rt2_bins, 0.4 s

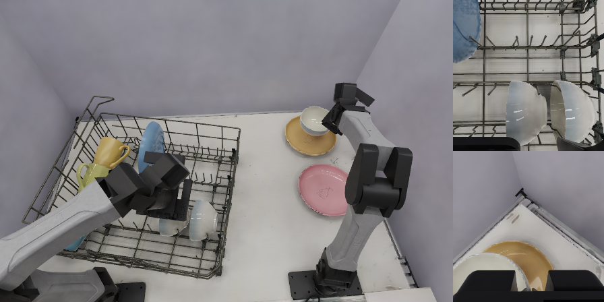R 484 -429 108, 58 -39 -72, -69 -70 -18, 5. L 167 117 175, 40 -10 -91, -21 -98 2, 74. Camera -105 -21 844, 57 -3 -82, -6 -100 0

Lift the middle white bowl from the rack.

0 128 129 107 128 128 128 255 140 129 104 130 128 128 0
